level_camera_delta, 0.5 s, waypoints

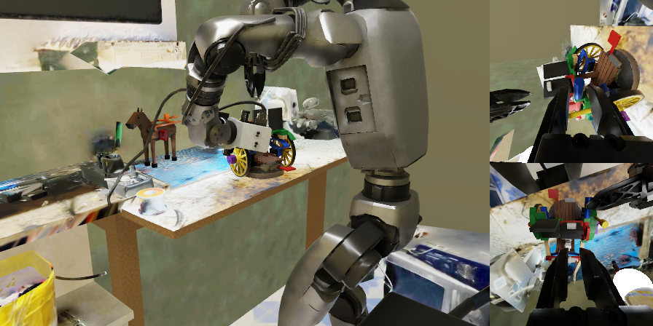R 24 107 917, 3 100 -1, -84 2 -54, 14. L 22 195 857, 56 24 79, -18 97 -16, 23. Camera 302, 0 29 96, 100 0 0

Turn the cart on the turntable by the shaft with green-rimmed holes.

R500500500 L491496485500500500501
